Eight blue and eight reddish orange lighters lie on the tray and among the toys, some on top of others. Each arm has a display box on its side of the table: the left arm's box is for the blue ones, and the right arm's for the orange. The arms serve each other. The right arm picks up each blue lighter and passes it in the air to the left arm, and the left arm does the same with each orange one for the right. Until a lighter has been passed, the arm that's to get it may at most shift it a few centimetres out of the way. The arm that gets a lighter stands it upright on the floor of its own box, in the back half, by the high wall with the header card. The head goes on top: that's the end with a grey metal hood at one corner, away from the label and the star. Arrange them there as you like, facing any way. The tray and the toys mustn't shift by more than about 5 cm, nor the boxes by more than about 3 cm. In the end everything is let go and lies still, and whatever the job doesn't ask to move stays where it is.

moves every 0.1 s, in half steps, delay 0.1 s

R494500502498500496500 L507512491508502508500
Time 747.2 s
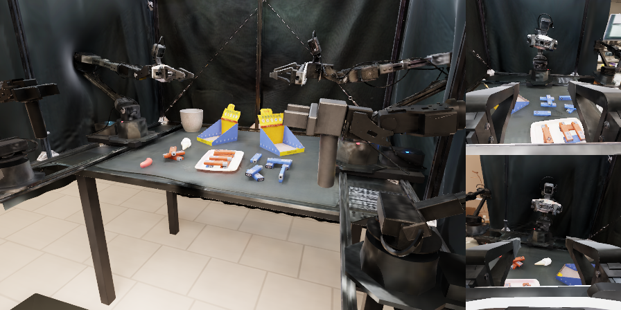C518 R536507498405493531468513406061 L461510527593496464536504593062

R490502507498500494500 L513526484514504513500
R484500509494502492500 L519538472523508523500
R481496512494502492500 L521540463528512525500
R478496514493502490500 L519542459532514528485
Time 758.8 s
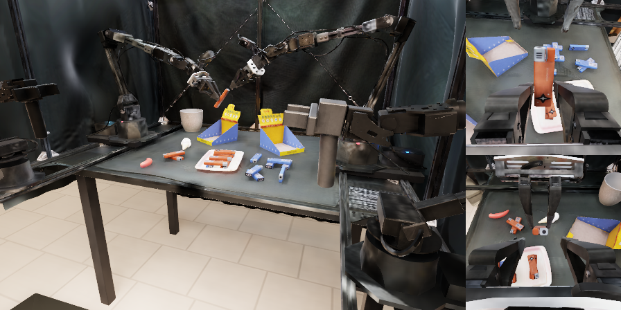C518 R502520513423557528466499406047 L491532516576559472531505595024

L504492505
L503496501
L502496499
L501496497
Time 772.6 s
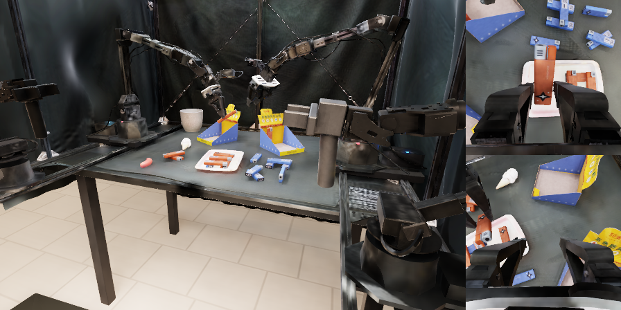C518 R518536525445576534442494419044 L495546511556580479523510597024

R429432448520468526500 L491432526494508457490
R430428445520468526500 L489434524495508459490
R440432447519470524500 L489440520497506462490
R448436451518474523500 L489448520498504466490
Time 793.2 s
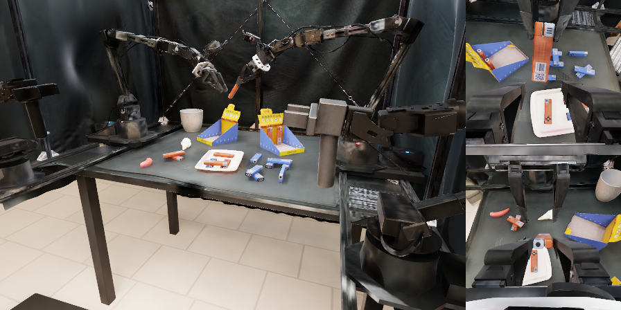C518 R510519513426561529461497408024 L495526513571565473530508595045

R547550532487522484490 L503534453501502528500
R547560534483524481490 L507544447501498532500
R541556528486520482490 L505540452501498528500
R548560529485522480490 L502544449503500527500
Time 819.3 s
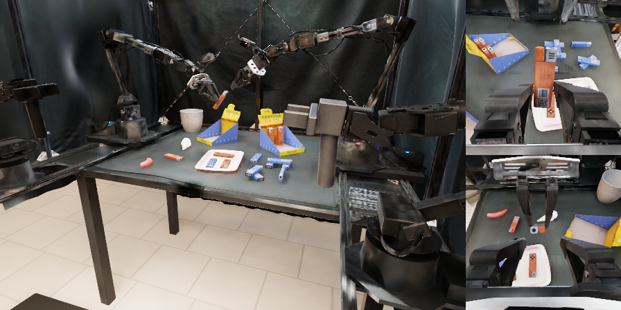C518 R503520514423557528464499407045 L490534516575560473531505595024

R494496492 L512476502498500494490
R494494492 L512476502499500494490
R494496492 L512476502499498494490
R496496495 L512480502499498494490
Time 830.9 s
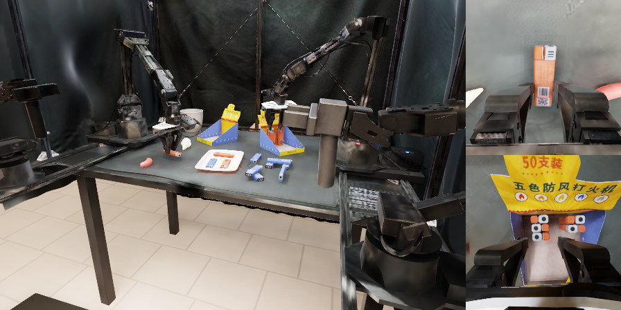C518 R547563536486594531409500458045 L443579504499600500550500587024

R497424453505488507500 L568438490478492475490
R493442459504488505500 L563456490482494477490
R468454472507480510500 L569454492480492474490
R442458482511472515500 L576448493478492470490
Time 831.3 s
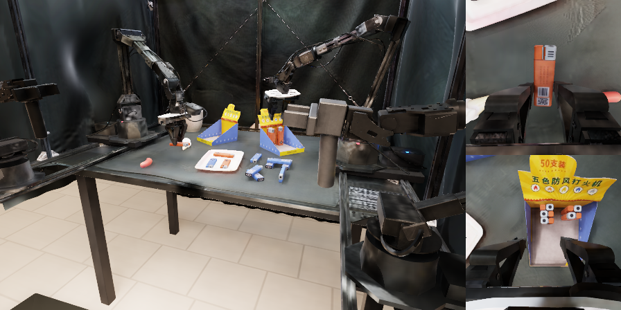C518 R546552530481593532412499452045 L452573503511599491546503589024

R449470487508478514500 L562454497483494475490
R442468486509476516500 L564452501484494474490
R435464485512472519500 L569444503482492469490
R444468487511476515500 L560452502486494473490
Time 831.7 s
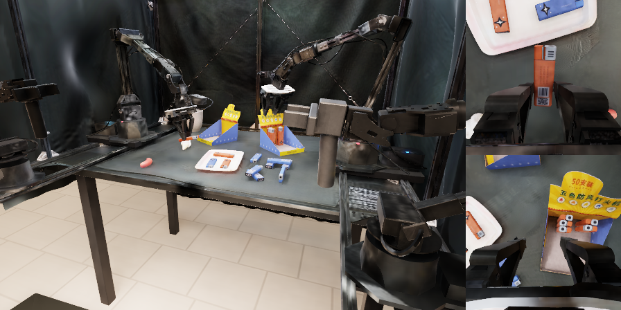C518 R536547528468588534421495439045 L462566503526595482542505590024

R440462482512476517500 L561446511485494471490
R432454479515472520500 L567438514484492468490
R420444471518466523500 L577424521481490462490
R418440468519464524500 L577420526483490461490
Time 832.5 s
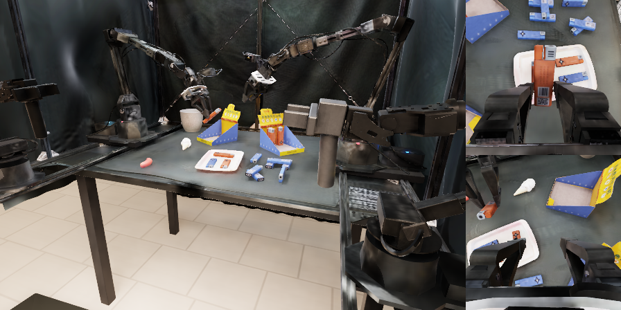C518 R514532520439572532448494415045 L483547510560575473534507594024

R436428458520472526500 L552414539490492463490
R445434458517476523500 L543424538492492466490
R467456473511486515500 L526448526495494478490
R483474486504492509500 L514470511497498488490
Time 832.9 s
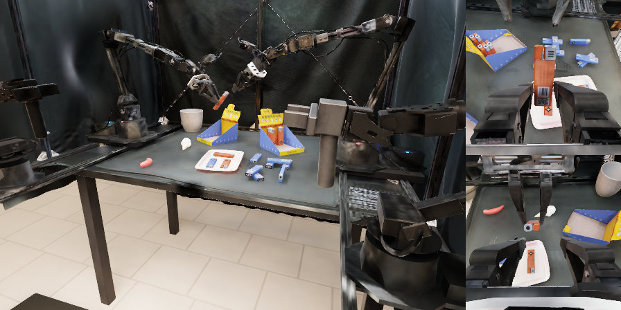C518 R504522514425560529463498407045 L491534516574561472531505595024

R493486494 L506484504
R497488497 L503488503
R497490499 L504488505
R498490501 L506488504
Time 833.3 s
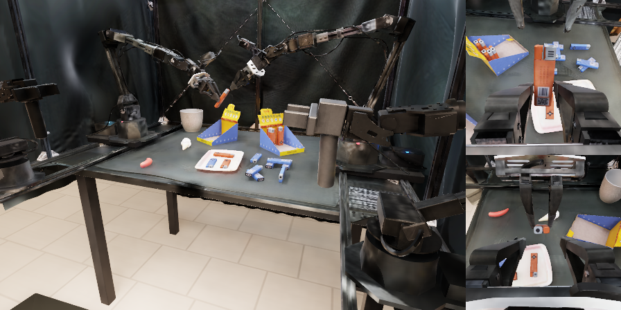C518 R503521513423558527465499406045 L491533516576559472531506595024

R498492501 L503490503
R498494501 L503492501
L502494499
L503496501
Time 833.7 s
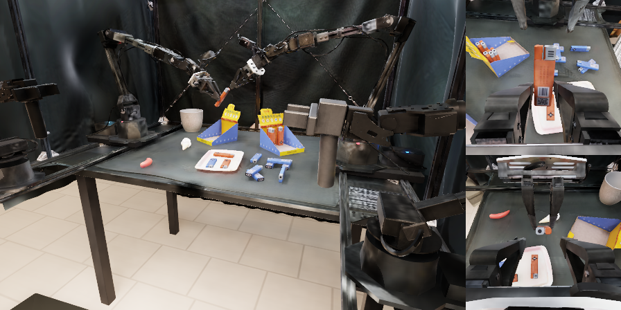C518 R502520513423557527466498406045 L492532517577558472531505595024

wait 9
L502496499
hold
hold
hold
hold
L528480488
L556460478501498497490
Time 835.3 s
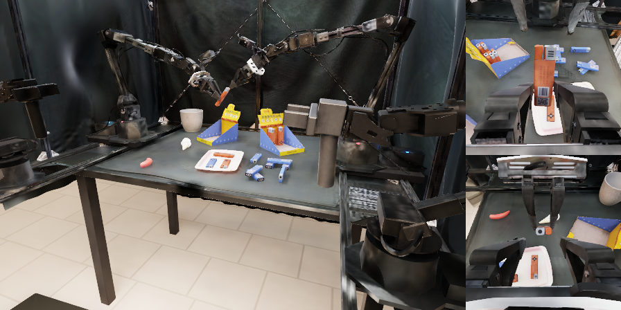C518 R502520513422557527466498406045 L493530516577557472531505595024

L545474483
L521494489
L505506491
L500510491
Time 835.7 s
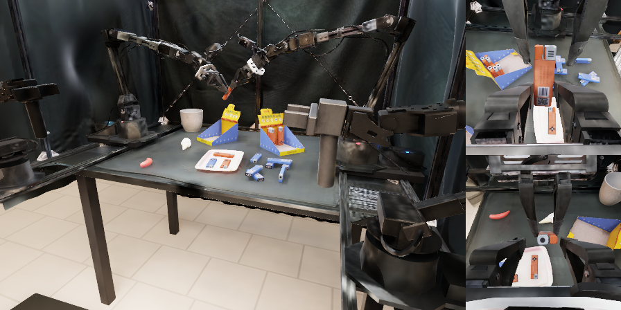C518 R502520513422557527466498406045 L499525515579556473529504596024

L499510492
L499510492
L499508494
L499504494
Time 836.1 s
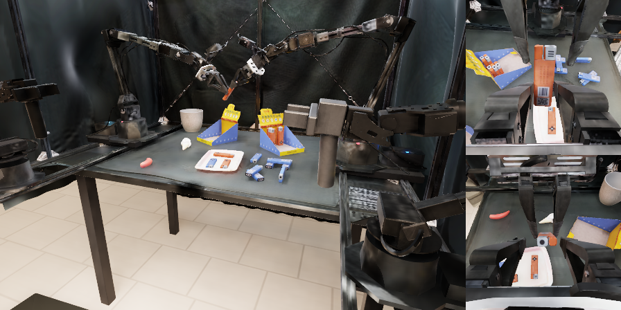C518 R502520513422557527466498406045 L499526515578556474529504595024

L498504496
hold
hold
hold
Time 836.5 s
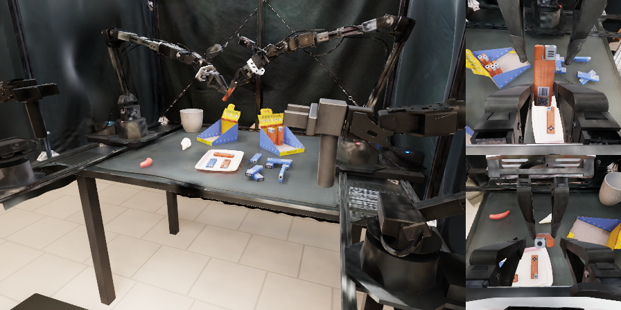C518 R502520513422557527466498406045 L499526514578557473530504595024

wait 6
R502500499500500500460
R502500499500500500460
R500498500500500500468
R500500500500500500476
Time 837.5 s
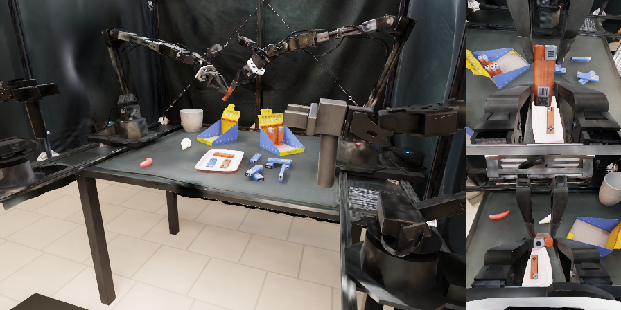C518 R502520513423557527466498406025 L499526514578557473530504595024

R500500500500500500476
R502500499500500500476
R500500500 L500502500498500501524
L500500500500500500524
L500500500500500500519
hold
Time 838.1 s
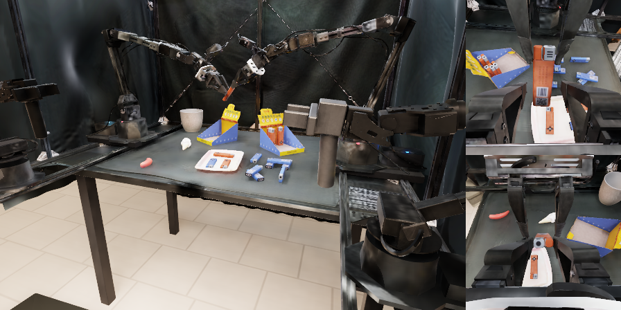C518 R502520513423557528465498406025 L499526514578556473530505595045

hold
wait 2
R524488494499502498490 L479488507501500502500
R545476489 L461478515501500506500
R561500506494510492490 L466494508504500514500
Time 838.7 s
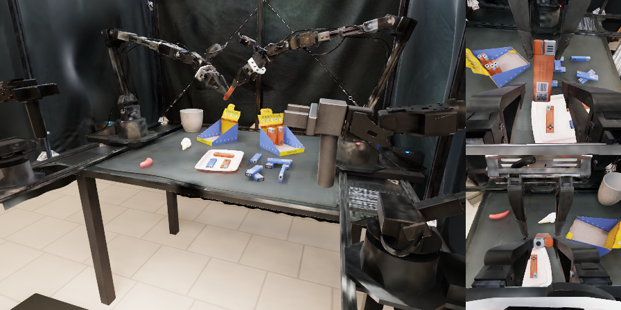C518 R505517512423557528465499406025 L497525515577558473530505595045

R565528529489518485490 L482522499507500521500
R560544542488522481490 L497536493509500525500
R558552544488524481490 L507540486507500525500
R558556543488524481490 L511544484507500525500
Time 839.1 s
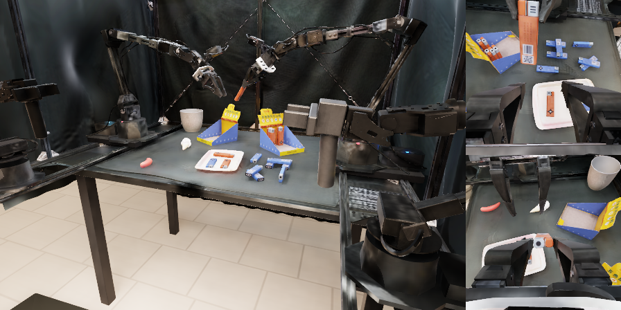C518 R515521517431565532455496411025 L494531515568570476528505596045

R558558543488524481490 L512544482507500525500
R560556542486524482490 L510546483509502526500
R563558540485524480490 L507548482509502526500
R560556537486524482490 L507546482509500525500
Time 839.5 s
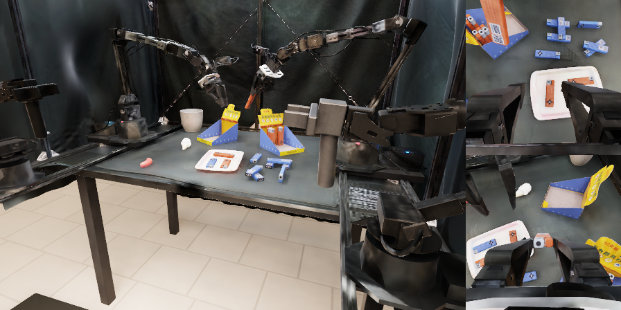C518 R523528523440572536445495417025 L496539514556580480527505596045

R562558532483526481490 L505546482509500525500
R567558530483526481490 L503546481509500526500
R564554527486524482490 L500542485509502525500
R568552525486526482490 L498544486509500526500
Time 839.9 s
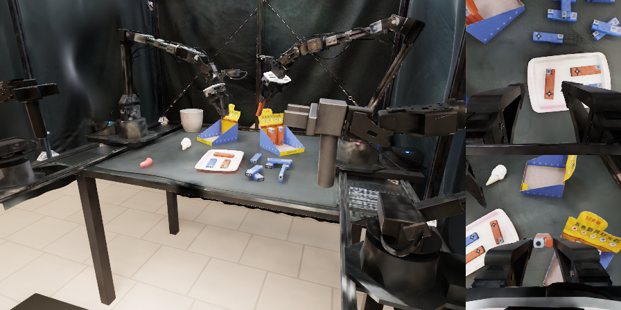C518 R535537530454581537431494428025 L496550512540591486526503596045

R572554521483526481490 L497546484509500526500
R567550519484524483490 L495540485509502525500
R570548515484526483490 L492540486509502525500
R575552513483528481490 L490544487509500526500
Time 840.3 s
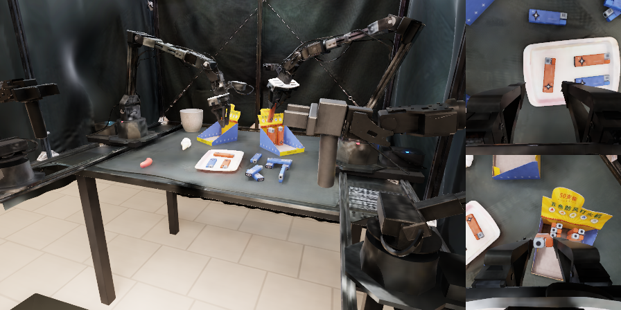C518 R546544533467587536421495439025 L495559510524597491526502597045

R568546510484524483490 L493538488509500525500
R557556517485522485490 L490538487508500523500
R544562522488520488490 L488538488508500523500
R538564523488518488490 L488534488507500521500
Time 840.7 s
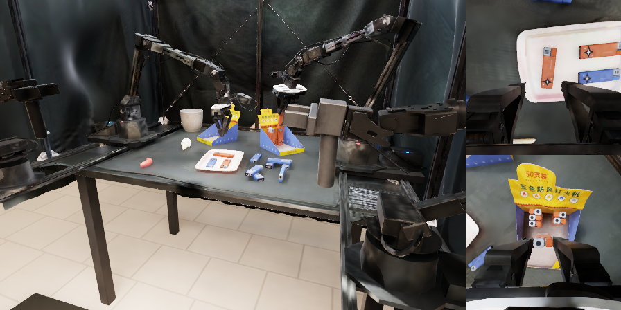C518 R554550536477591534414497449025 L493567509510599496526501597045

R529552518492514491490 L492524491505502515500
R518544516493508494490 L496520491503502507500
R510538513496504495490 L499518492
R505536511 L499514492500500500500
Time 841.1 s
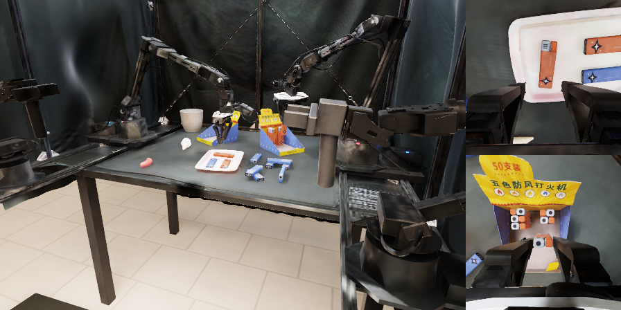C518 R557558540483593532410499456025 L492574509500600500526500597045

R503530507 L499512494
R505526507 L497510497501500502500
R507524506 L494512496
R507524506 L494510496
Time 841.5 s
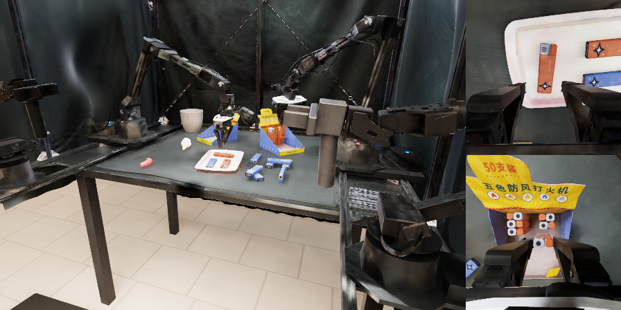C518 R556562541483593531410499456025 L492577508500600500526500597045

R507524506 L496508495
R508522503 L495508498
R509516500 L494504496
R510512498 L492500497
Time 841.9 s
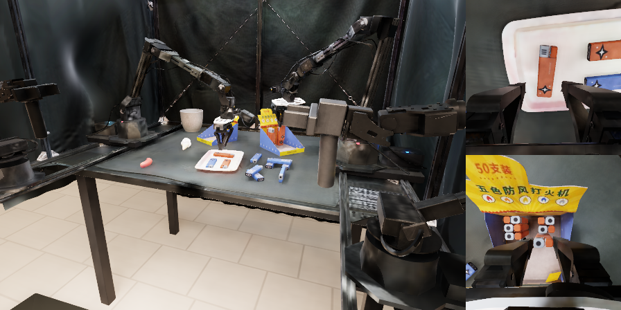C518 R556564543483593531410499456025 L493579508500600500526500597045

R510510498 L491498500
R510510498 L491496500
R508508499 L493496499
R504502498 L495494498
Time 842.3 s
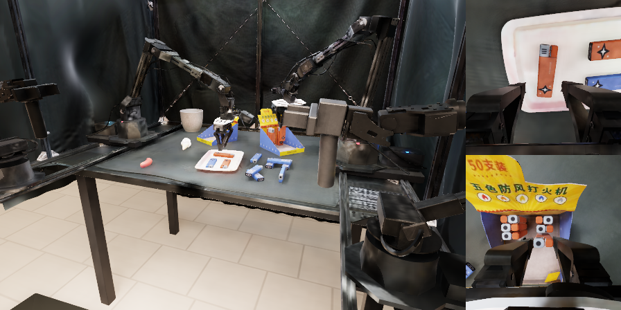C518 R557565543484594531410499456025 L492580508499600500526500597045

R503502497 L497492497
L499494498
L502492499
L502492499
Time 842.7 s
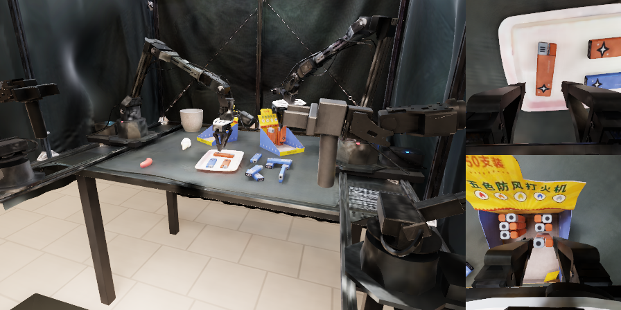C518 R557565542485594530410499456025 L492580508499600500526500597045

L502492499
L502494499
hold
hold
hold
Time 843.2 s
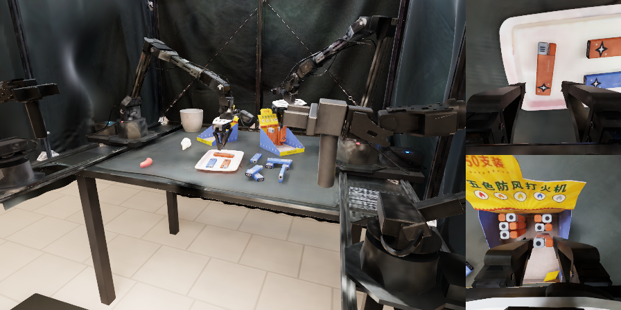C518 R557565542485594530410500456025 L492579508500600500526500597045

hold
R497512503 L504512498
R496520506 L507520497501502502500
R496524506 L508524499
R500518504 L508526499
R500514504 L510524498
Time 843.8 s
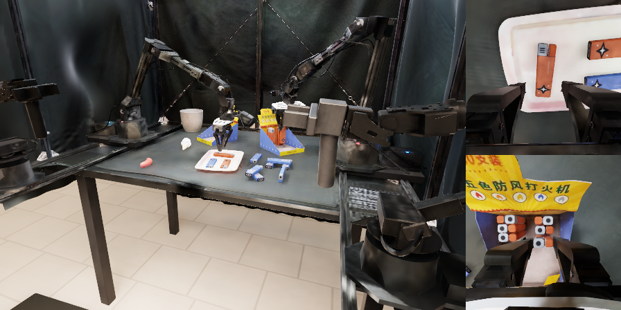C518 R557568543484594531410500456025 L492581508499600500526500597045

R500510504 L508526499
R500512504 L508528499
R499512507 L506528499
R498510505 L504528500
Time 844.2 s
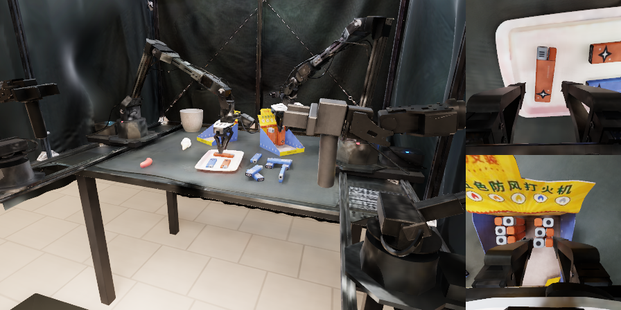C518 R556570544484594530410500456025 L493583507500600500526500597045

R500506504 L503524501
L501520502
L499518503
L499516503
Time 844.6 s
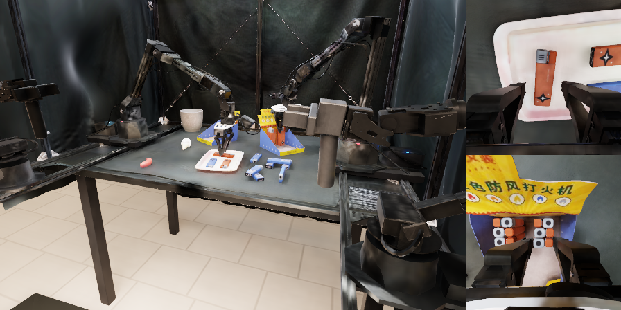C518 R556570544485594530410500456025 L493584507500600500526500597045

L501516502
L499518503
L501512502
L503504501
hold
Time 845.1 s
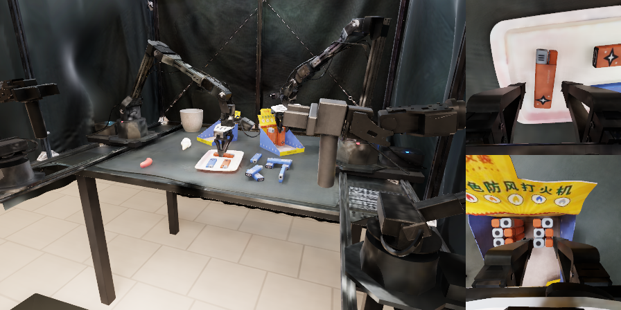C518 R557571544485594530410500456025 L493586508499600500527500596045

L504498500
L504498500
hold
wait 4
R498498501500502500514 L500500500500500500460
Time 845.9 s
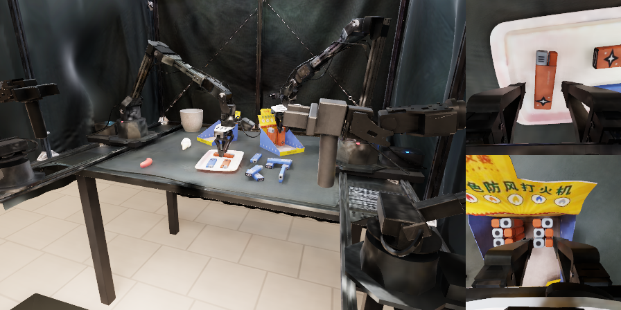C518 R557571544485594530410500456025 L493586507499600500527500596045

R498498501500502500511 L500500500500500500460
R500500500500500500509 L500500500500500500468
L500500500500500500477
L500500500500500500477
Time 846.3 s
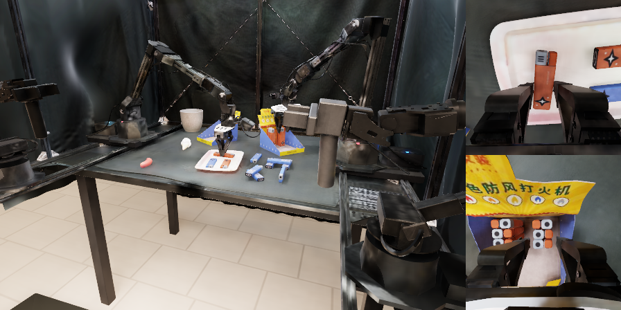C518 R557571544485594530410499457034 L493586507499600500527500596024

L500500500500500500477
R501480497 L500480500
R504462494 L500460500
R510442483500500500512 L503434501498500494490
R514430472500500500512 L509412500495500489490
R505420461504494505507 L516404502490500476490
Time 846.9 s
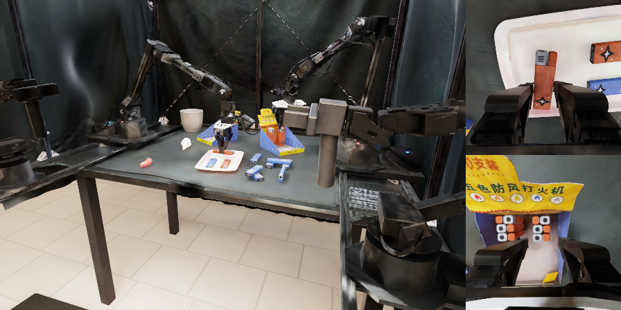C518 R559563542486594530409500458045 L493579508500600500527500596024

R494416450507488506500 L518412505486500467490
R461430460511480510500 L516424511485498465490
R436450473512474512500 L511436515488498468490
R435466487512476512500 L505452517491498475490
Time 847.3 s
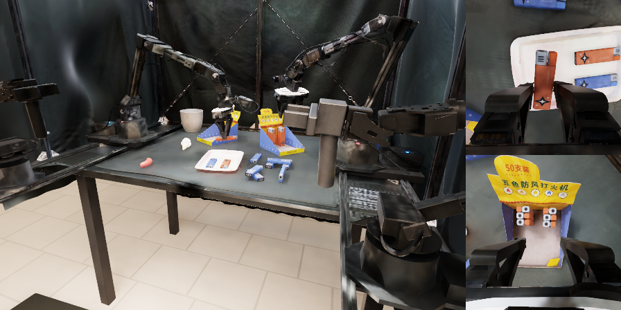C518 R554551536478592534414498449045 L496566507519598492527502596024

R432468488512476512500 L502454514491498475490
R427464488513474516500 L503452516491498474490
R431468486513476514500 L502454514491498475490
R429466483513476514500 L501454517491500475490
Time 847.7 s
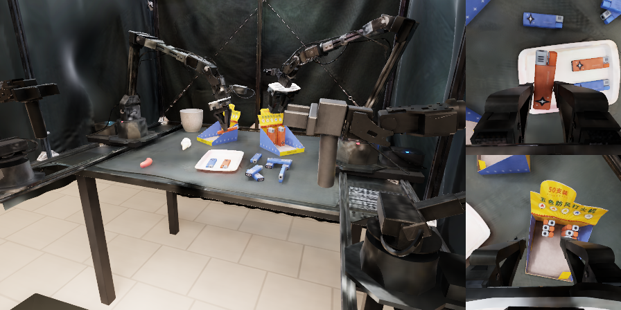C518 R544546535468587536421496438045 L497560508531594488528503596024

R425464478513476514500 L498454516491500475490
R431468477513476514500 L499456518491498475490
R432466473513476514500 L497456519491498475490
R429462472513476516500 L495456518491498475490
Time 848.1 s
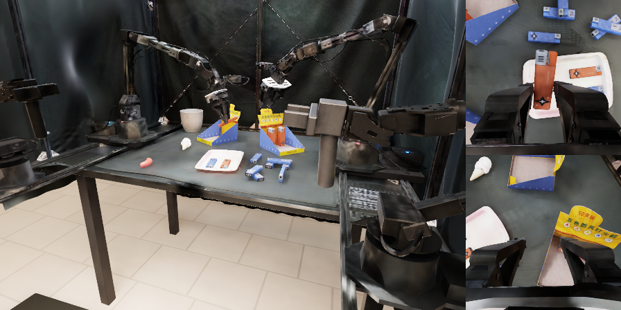C518 R532540532454581538432496427045 L498551510546587482529504596024

R430460469511476515500 L493458518492498477490
R430460465511476515500 L491458519491498475490
R431458462512476517500 L491456519491498475490
R433460461512476517500 L491458519491498475490
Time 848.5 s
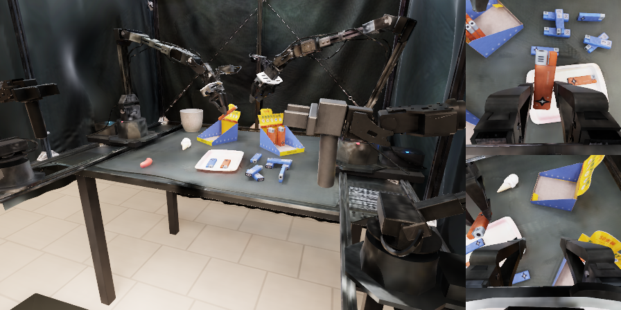C518 R522534527444574536442496419045 L497544511557579479529505596024

R427450451512474519500 L485454522490498472490
R419442439514470522500 L482448523488498468490
R433450446512474519500 L483460521491498475490
R455466461508484514500 L489478516495498485490
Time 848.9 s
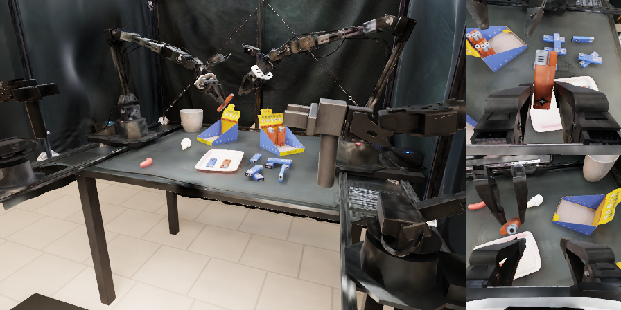C518 R510526519431565532456497410045 L495535514571566474530505595024

R473478477504492509500 L492494512499500492490
R479482481502492506500 L492498512498498494490
R482486484502494506500 L494498511
R484488483502494506500 L493500509498498496490
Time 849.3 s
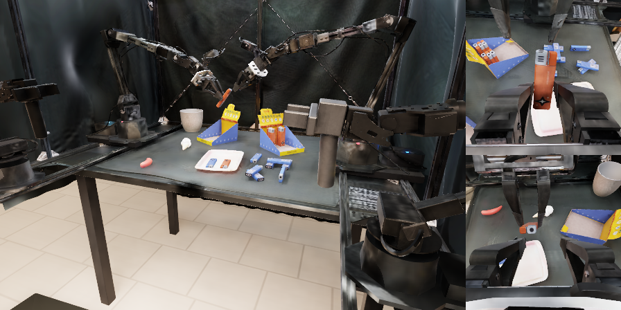C518 R505522516426560530462498408045 L494531515575560473531505595024

R484488483502494506500 L496500511
R484488483502494504500 L496502511498498496490
R486488487502494504500 L495504509
R491492489 L497508508
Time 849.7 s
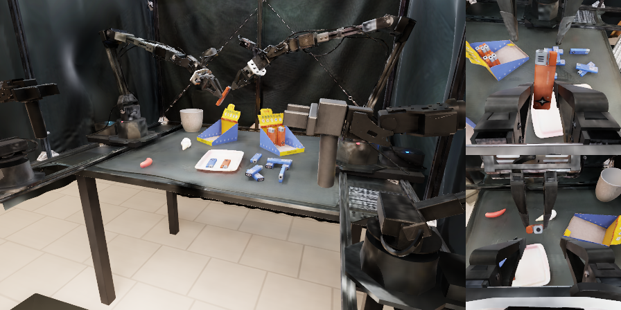C518 R504521514424558529464499407045 L493530515577558472531505595024

R494494492 L497510508
R494496492 L499510507
R494496492 L498510505
R494496492 L498512505
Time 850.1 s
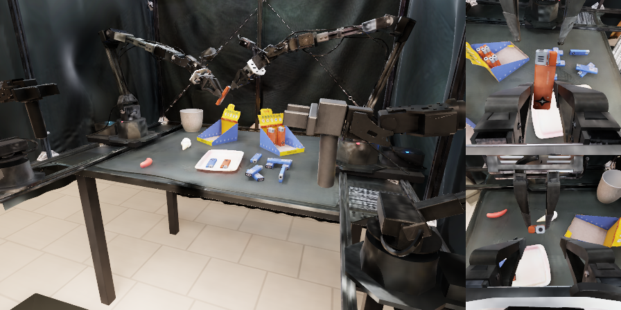C518 R503520513423558528465499406045 L493530515577558472531504595024

R496496495 L498508505
R497498497 L500506504
hold
hold
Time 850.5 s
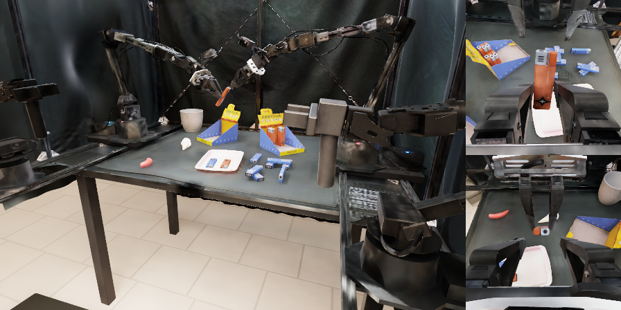C518 R502520513423557528465499406045 L493530516577558473530505595024

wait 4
L526480489
L553460481499500498490
L547462484
L526476491
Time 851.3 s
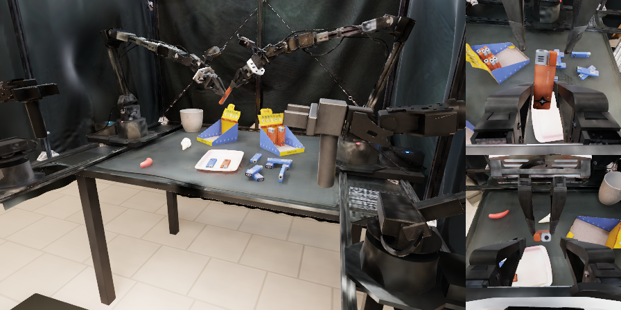C518 R502520513423557528465499406045 L497528515577558473530505595024

L512488497
L510490498
L508492499
L507490497
